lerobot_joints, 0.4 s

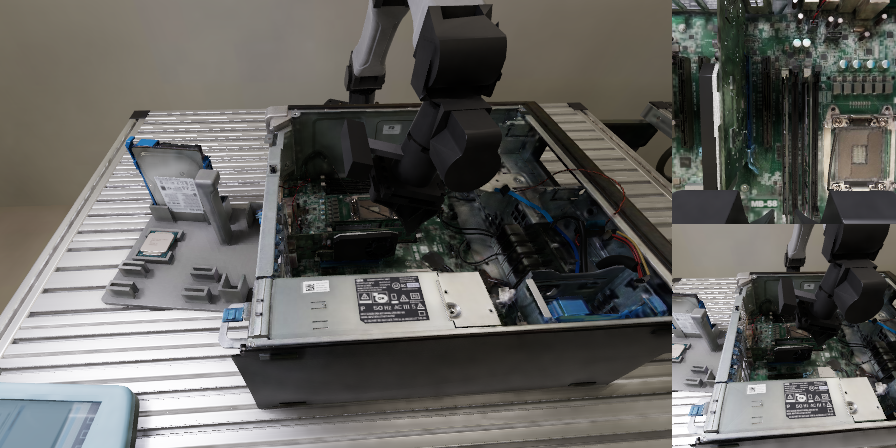R joints 31 126 106 -72 16 95, 361 214 69, 11 -25 -96, -89 -45 2, 17. Camera 747 245 451, -64 -26 -73, -39 92 2
{"j1.pos": 31.2, "j2.pos": 126.1, "j3.pos": 106.3, "j4.pos": -72.5, "j5.pos": 15.6, "j6.pos": 94.6, "grip.pos": 23}

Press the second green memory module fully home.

{"j1.pos": 31.2, "j2.pos": 126.3, "j3.pos": 105.7, "j4.pos": -71.8, "j5.pos": 15.7, "j6.pos": 94.6, "grip.pos": 23}
